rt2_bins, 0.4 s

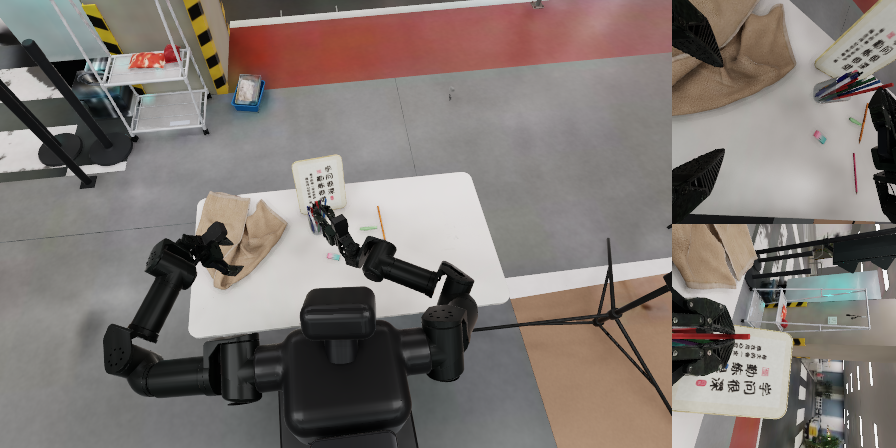R 600 23 188, 90 38 -21, 39 -92 1, 7. L 445 312 169, 22 -53 -82, -93 -38 0, 95. Camera -156 10 1437, 48 -3 -88, -11 -99 -2

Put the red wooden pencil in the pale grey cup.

0 137 132 117 121 147 127 249 128 128 128 128 128 128 0
